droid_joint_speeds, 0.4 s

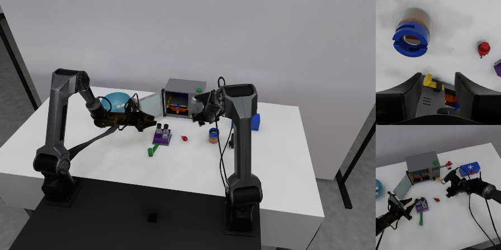R joints 12 118 -70 19 22 -32, 433 -138 106, 41 23 -88, -51 86 -1, 41. L joints -6 130 -52 61 -61 -14, 408 96 103, 48 -81 -34, 86 51 0, 29. Camera -498 -229 888, 75 13 -65, 18 -98 0

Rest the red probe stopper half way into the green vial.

[0.19, 0.12, -0.08, 0.06, 0.02, -0.11, 0.58, 0.00, 0.00, 0.00, 0.00, 0.00, 0.00, 0.71]
